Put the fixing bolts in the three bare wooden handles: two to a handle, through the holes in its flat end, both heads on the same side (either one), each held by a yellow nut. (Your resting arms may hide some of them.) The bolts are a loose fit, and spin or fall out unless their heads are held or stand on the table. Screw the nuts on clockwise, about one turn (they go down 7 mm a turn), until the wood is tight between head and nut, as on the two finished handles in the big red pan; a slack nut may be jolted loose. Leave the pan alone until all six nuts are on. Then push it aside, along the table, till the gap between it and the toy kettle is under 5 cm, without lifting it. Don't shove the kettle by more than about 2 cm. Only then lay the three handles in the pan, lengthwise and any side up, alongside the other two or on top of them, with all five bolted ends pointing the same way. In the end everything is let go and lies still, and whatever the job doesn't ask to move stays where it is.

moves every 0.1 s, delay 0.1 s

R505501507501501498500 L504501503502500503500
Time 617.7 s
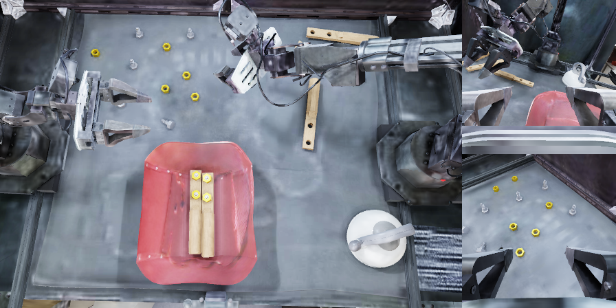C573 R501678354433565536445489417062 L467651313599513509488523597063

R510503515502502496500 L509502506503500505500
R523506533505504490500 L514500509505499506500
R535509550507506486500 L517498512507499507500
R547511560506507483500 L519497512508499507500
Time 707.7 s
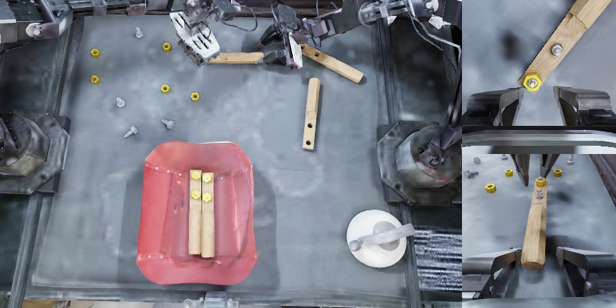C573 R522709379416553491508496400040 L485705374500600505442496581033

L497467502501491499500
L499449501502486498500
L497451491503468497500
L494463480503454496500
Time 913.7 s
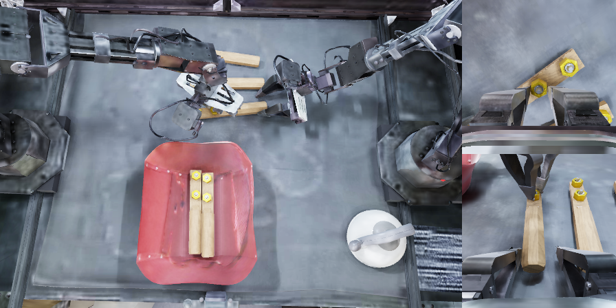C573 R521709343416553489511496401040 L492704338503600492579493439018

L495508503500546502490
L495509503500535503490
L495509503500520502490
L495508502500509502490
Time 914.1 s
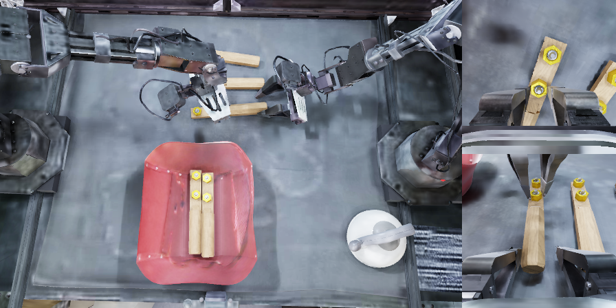C573 R521709342416553488511496401040 L492704340499600493537494407018

L495508502500503502490
L495508502
L495508502
L495508502
L495508502
L495508502
L495508502
L495508502
L495508502
L495508502
L495508502
L495508502
L496505502
L497502501500500502490
L498500501500499502490
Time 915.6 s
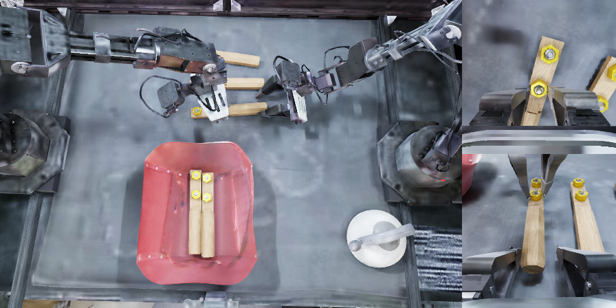C573 R521709342416553488511496401040 L492704340498600493533494406018

L498498501499498502490
L498498501
L499498501
L499498501500500501515
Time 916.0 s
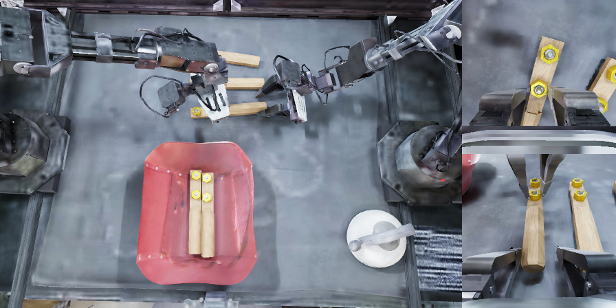C573 R521709343416553489510496401040 L492704340496600493534494406018

L500498501500500500515
L500497501500500500512
R500500498 L501496501
R500501497 L501496501
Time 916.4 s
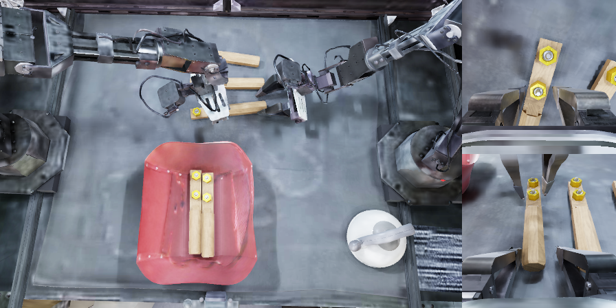C573 R521709343416553489510496401040 L492705340495600492534494406031

R499500497 L502497501
R499500497 L502496502
L501497501
L501497501
L501497501500489499500
L501497501500479499500
L501496501500461499500
L501496501500449499500
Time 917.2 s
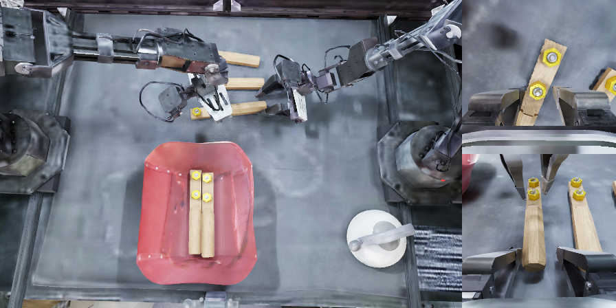C573 R521709343416553489510496401040 L491704339496600492551495414031

L501497501500443499500
L501496501500442499500
L501495501500442499500
L501495501500442499500
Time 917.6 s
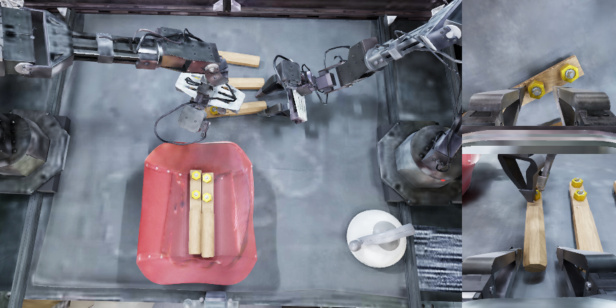C573 R521709343416553489510496401040 L491704337502600492595496469031

L501495501500441499500
L502494501501441498500
L502494501501441498500
L502495502501442498500
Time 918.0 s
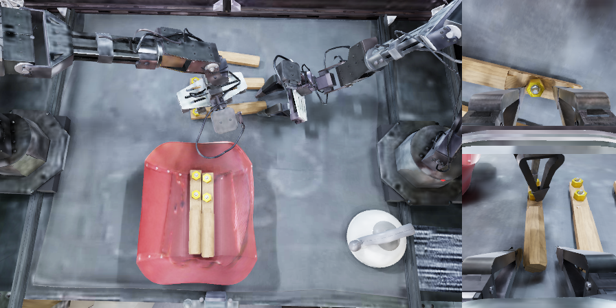C573 R521709343416553489510496401040 L493704336506600496590497543031

L501496501500442499500
L501496501500442499500
L502496502501441499500
L502497502501441498500
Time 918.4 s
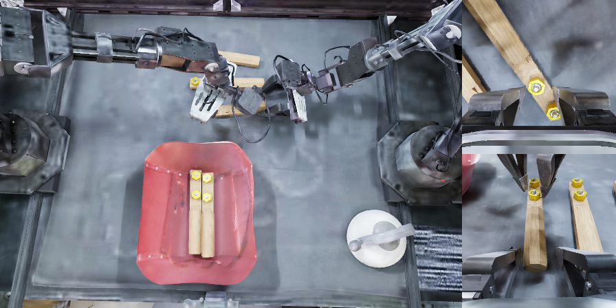C573 R521709343416553489510496401040 L495704336506600501535497593031

L502497503501442498500
L502497502501442498500
L501497502501442499500
L500497502501442499500
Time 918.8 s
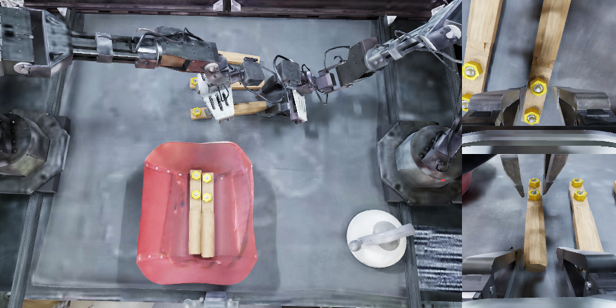C573 R521709343416553489510496401040 L497704338503600506461496592031

L500497502501442499500
L499497502501443500500
L498498502500454500500
L499498502501465499500
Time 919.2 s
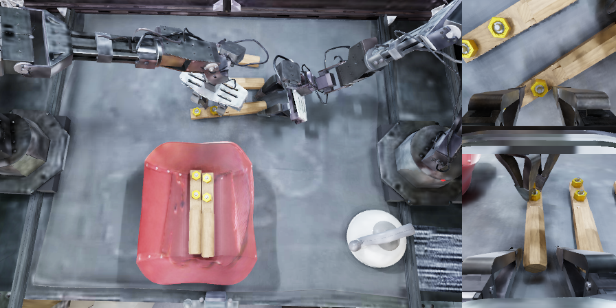C573 R521709343416553489511496401040 L497704340498600507409495542031

L499498502501481499500
L498498502501493500500
L498498501
L498498501
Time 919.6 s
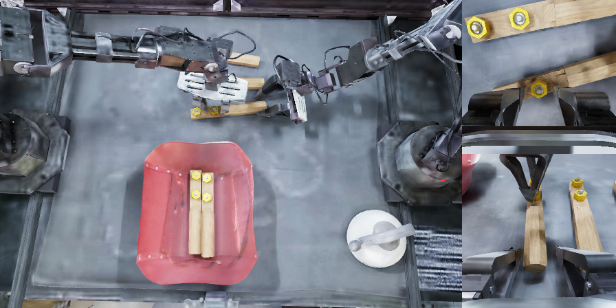C573 R521709343416553489511496401040 L497704340496600506402495520031

L498498501
L499498501
hold
hold
hold
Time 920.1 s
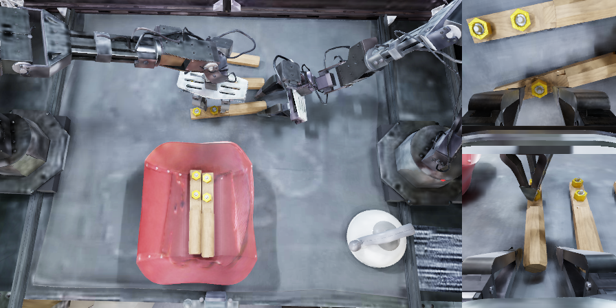C573 R521709343416553489511496401040 L497703341497600507402495520031

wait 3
L500501499500495500500
L501501497500491500500
L501501497500493500500
L501500497
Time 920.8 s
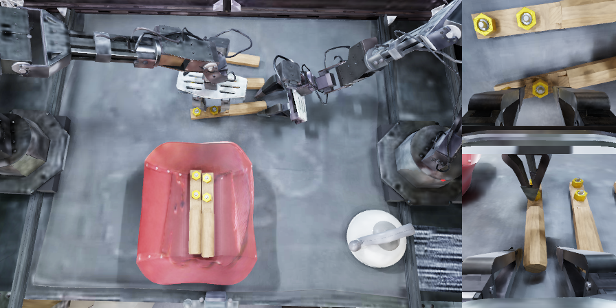C573 R521709343416553489511496401040 L496703341496600507401495513031

L501500498500500500469
L501501497500501500469
L501501497500501500482
L501501497500501500483
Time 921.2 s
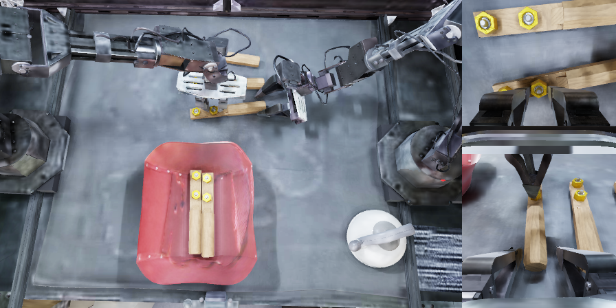C573 R521709343416553489511496401040 L496703341496600507401495511018

L501501497499501500483
L501500498499500500483
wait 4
L501502500500509500490
L500503500500517500490
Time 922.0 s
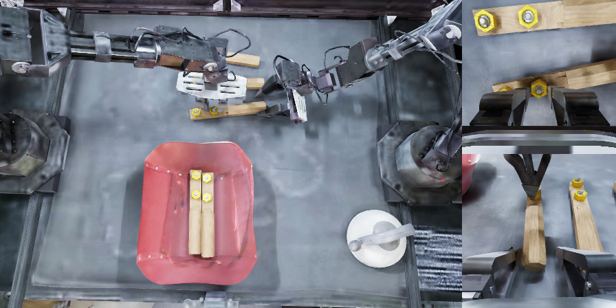C573 R521709343416553489511496401040 L496703341496600506401495512018

R501500502 L499507499500533500490
R501500504 L499509497500546500490
R501500504 L498510496500553500490
R501500504 L498510495500554501490
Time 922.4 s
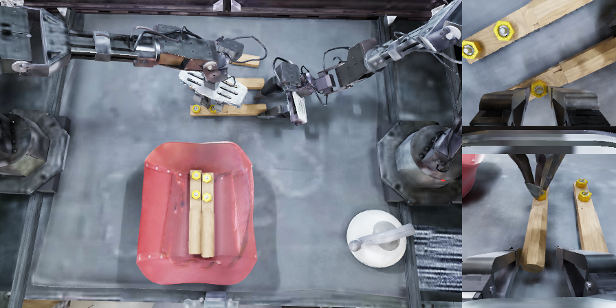C573 R521709341416553487512496401040 L497703341500600508415496552018

R501500505 L498510494499554501490
R501499505 L497509494499554502490
R501499504 L497509493499543502490
R500500503 L496510493499531503490
